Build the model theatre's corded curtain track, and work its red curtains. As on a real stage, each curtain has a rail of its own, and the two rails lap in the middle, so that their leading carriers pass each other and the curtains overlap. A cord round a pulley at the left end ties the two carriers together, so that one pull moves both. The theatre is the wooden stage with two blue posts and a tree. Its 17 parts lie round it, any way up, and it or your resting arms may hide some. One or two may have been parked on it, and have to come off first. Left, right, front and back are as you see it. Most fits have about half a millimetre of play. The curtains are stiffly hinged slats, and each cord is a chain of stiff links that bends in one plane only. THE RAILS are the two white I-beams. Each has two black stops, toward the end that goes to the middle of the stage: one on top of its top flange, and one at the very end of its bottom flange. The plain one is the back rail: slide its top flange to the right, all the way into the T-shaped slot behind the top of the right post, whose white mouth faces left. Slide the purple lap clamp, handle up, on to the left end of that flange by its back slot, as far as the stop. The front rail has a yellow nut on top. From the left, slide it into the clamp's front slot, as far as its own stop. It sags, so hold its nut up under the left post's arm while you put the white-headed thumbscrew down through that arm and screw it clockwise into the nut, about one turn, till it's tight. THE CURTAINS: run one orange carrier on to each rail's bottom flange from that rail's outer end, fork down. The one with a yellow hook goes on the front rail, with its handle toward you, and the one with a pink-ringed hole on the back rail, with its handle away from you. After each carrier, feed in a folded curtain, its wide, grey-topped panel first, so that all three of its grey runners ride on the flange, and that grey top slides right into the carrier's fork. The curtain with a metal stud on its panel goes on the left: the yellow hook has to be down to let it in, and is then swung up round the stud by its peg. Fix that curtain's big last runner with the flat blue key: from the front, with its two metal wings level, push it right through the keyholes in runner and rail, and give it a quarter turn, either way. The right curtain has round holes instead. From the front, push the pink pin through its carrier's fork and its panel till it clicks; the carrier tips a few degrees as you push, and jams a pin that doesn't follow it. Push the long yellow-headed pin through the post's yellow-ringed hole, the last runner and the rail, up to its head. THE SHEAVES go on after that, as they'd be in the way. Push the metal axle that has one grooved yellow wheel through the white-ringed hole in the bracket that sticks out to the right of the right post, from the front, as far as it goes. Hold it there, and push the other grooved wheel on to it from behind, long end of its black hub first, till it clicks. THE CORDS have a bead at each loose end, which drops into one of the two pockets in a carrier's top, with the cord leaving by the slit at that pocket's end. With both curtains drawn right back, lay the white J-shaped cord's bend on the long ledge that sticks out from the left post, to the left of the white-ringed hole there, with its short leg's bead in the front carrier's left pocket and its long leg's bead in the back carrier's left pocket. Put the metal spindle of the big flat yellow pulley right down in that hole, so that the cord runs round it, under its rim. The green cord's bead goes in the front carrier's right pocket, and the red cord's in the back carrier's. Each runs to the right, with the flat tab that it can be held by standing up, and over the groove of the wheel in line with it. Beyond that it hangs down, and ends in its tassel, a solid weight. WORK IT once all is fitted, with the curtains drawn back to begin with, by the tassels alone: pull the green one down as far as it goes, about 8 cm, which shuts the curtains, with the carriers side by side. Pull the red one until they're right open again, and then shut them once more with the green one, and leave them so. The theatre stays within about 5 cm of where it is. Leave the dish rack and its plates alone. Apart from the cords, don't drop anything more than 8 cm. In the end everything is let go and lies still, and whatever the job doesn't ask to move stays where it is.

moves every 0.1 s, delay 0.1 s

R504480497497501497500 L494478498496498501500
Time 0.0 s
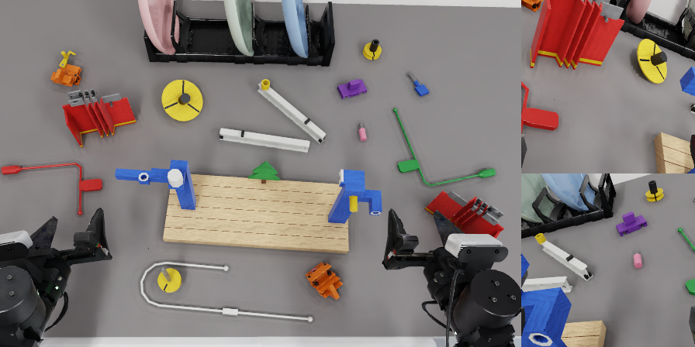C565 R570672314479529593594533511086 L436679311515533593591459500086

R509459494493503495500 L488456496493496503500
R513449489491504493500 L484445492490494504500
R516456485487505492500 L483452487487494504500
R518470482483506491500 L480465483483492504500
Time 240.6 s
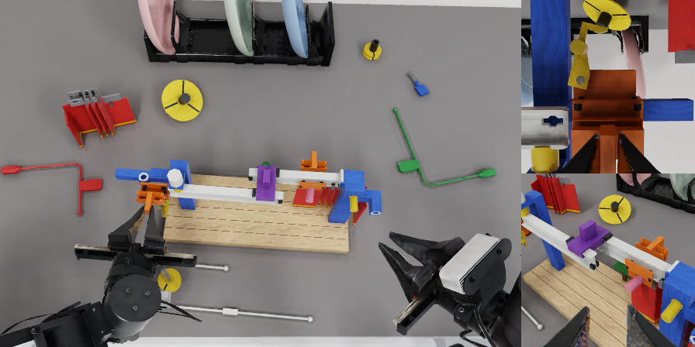C565 R548645295437540567576512564020 L463673312504528596400498505008

hold
hold
hold
hold
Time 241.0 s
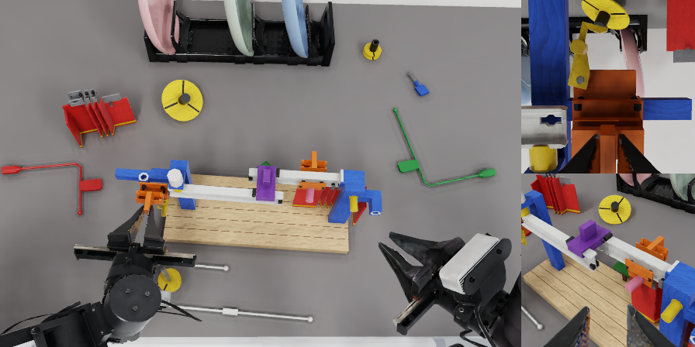C565 R548645295437540567576512564020 L462673312504528596400498505008

hold
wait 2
L502500500502501500493
L503499499503501499493
hold
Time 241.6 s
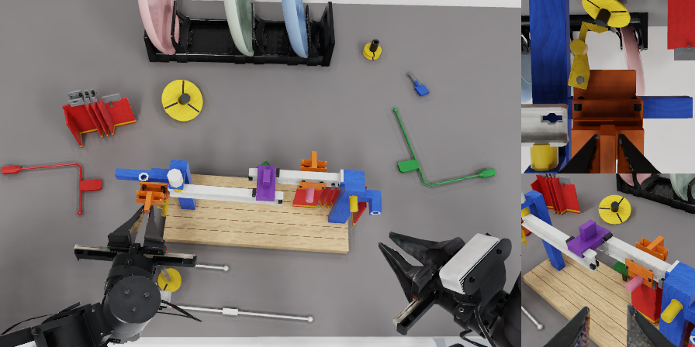C565 R548645295437540567576512564020 L463673312504527596400498505008

hold
hold
hold
hold
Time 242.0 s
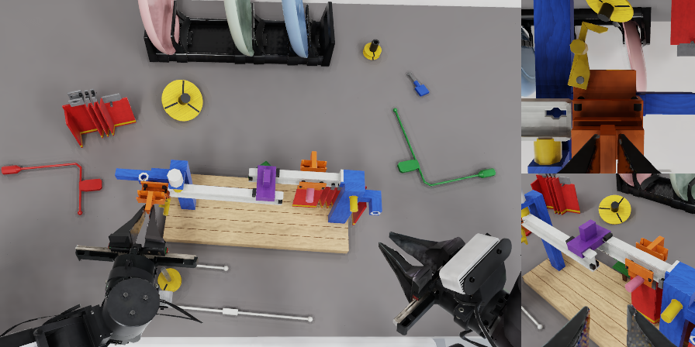C565 R548645295437540567576512564020 L463673312505525597400499505008

hold
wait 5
L501501500
L502502501
L503501500
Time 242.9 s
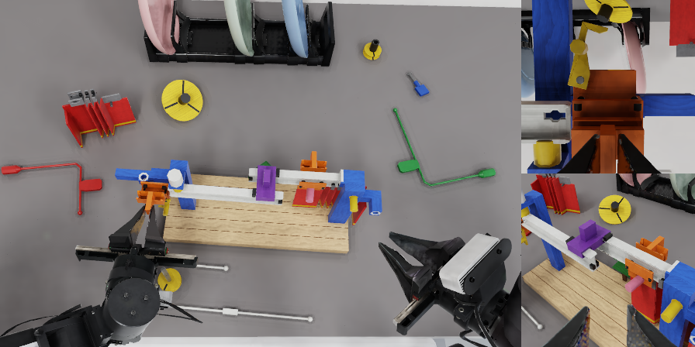C565 R548645295437540567576512564020 L463673312505525597400498505008

L505500500
L505500500
L505498500
L505497500
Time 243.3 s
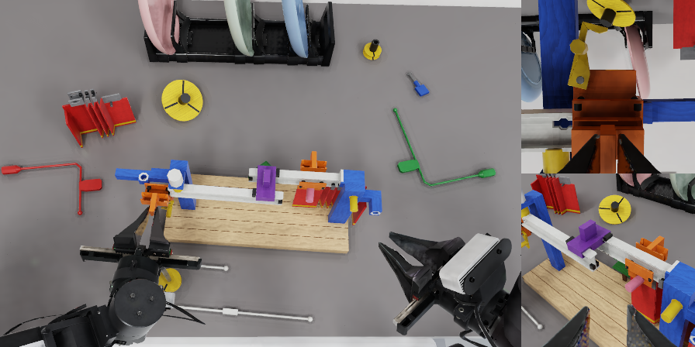C565 R548645295437540567576512564020 L464674312505526597400496506008

L506497500
L505497500
L505498500
L504498500
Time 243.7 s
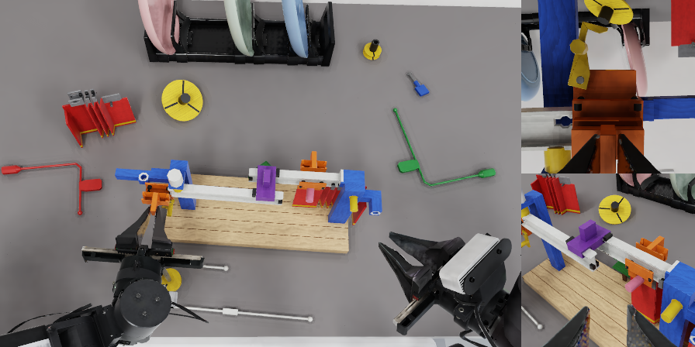C565 R548645295437540567576512564020 L465674312503525597400496504008

L504498500
L504498500
L504498500
L503498500
L503499500
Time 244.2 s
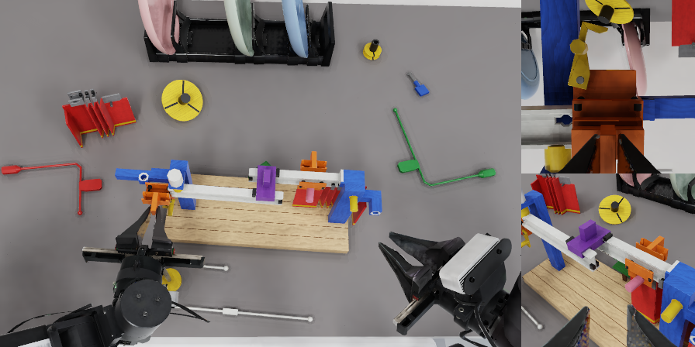C565 R548645295437540567576512564020 L465674312503525597400497504008

L503499500
hold
L498501500
L497501500
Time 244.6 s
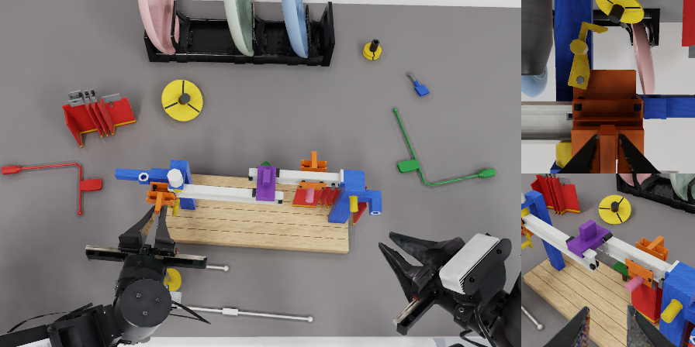C565 R548645295437540567576512564020 L467673312506525597400499506008

L497501500
L497501500
L497501500
L498501500
hold
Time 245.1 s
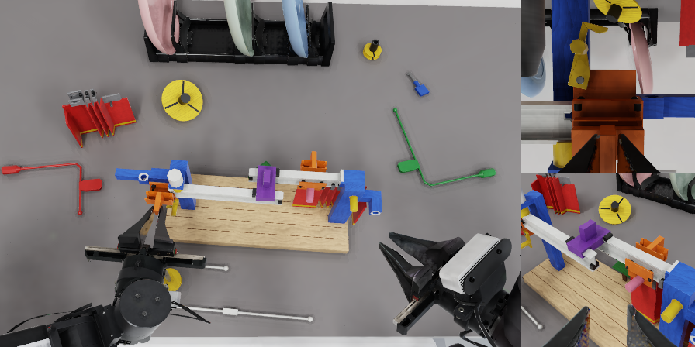C565 R548645295437540567576512564020 L466673312505525597400499506008

hold
L506501500
L512501499
L516500499
L515501499
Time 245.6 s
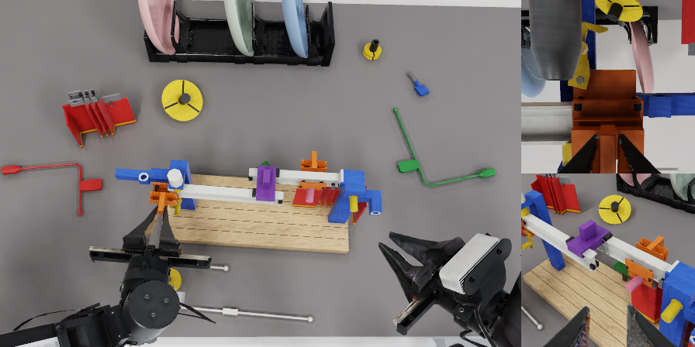C565 R548645295437540567576512564020 L469673312504525597400497505008

L510501500
L509501500
L509501500
L510501499
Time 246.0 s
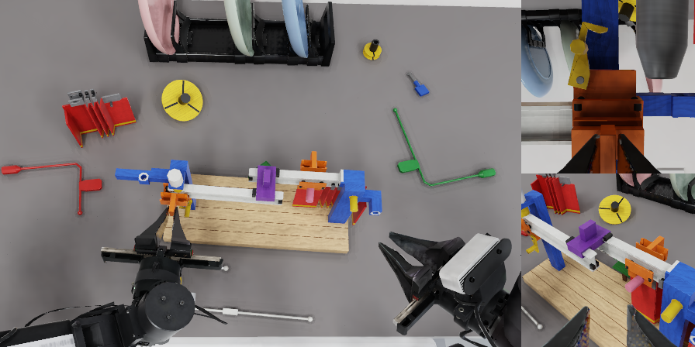C565 R548645295437540567576512564020 L472673311504524597400497505008

L508501499
L508501500
L508501500
L506501500
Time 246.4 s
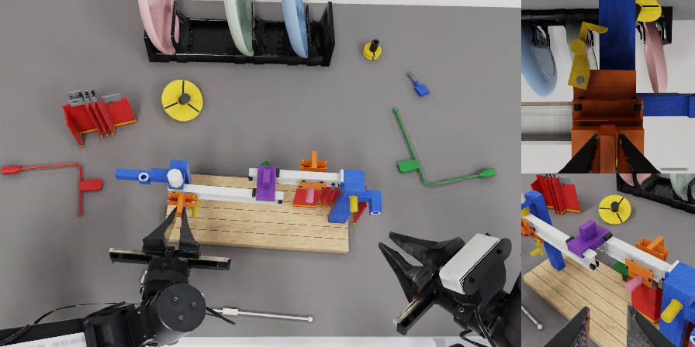C565 R548645295437540567576512564020 L475673311504524597400498505008

L504501500
L502501500
hold
hold
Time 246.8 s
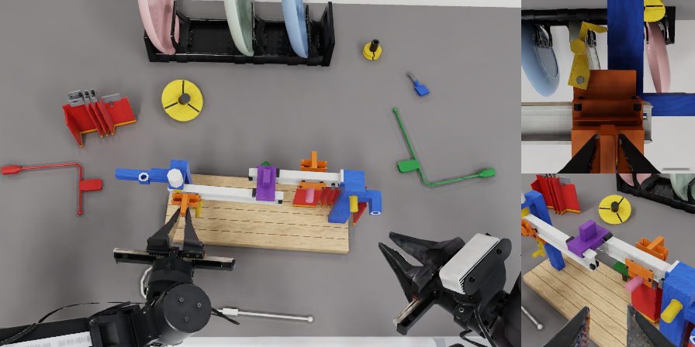C565 R548645295437540567576512564020 L476673311504524597400498505008

hold
hold
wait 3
L501501500499500500514
L500501500499499500508
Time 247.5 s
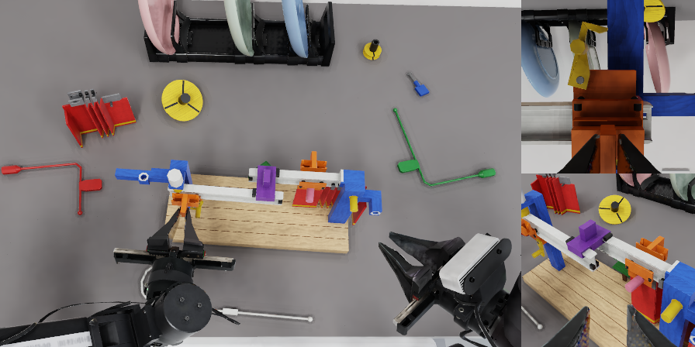C565 R548645295437540567576512564020 L476673311504525597400498505009

L500500500500499500505
L500497500
L500497500
L500498500
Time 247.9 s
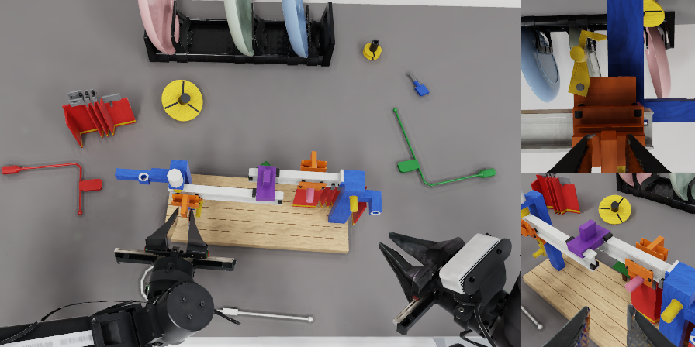C565 R548645295437540567576512564020 L477674311504526596400497505016

L499496493
L498495486
L496493483500500499500
L495491484
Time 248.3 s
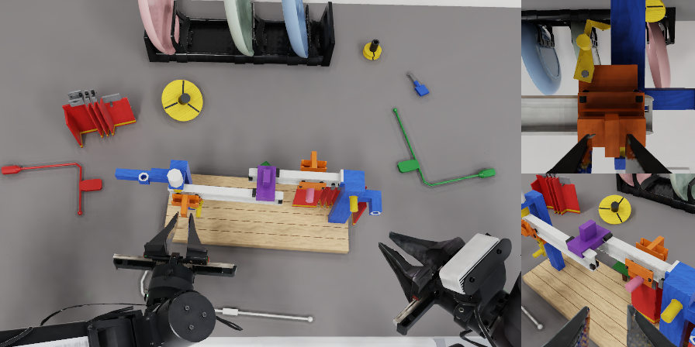C565 R548645295437540567576512564020 L477672308505525597400498505016

L495488486500498495506
L493487488500496491506
L491491495499495486500
L490496502499494483500
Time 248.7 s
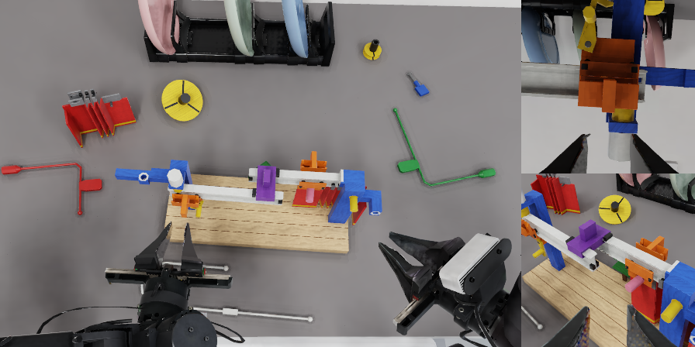C565 R548645295437540567576512564020 L475667303505525597400507503021

L492498505499493481500
L493500505499494481500
L493500505499494481500
L494500505500494481500
